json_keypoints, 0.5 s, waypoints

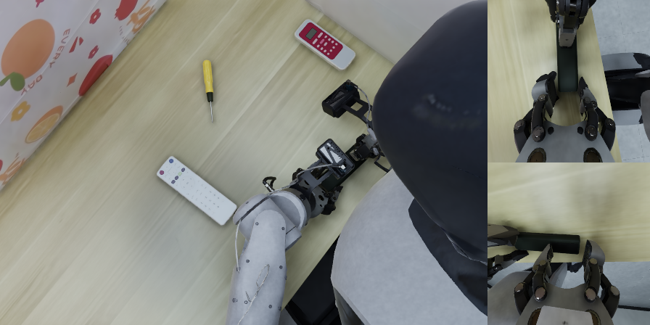R 196 -174 25, 14 9 -99, -2 -100 -9, 60. L 197 -70 22, -5 -71 -70, -100 6 1, 37. Camera 151 215 1206, 16 -16 -97, -71 -71 0
{"right": {"points": [179.5, -184.8, 143.9, 196.8, -134.5, 29.1, 194.9, -214.3, 21.8]}, "left": {"points": [202.8, 15.0, 106.1, 168.6, -68.5, 21.9, 225.9, -71.9, 21.6]}}

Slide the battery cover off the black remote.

{"right": {"points": [177.9, -181.9, 140.0, 193.4, -131.9, 24.9, 191.4, -211.5, 17.8]}, "left": {"points": [204.9, 18.3, 103.5, 179.4, -63.8, 17.1, 221.4, -66.0, 17.1]}}
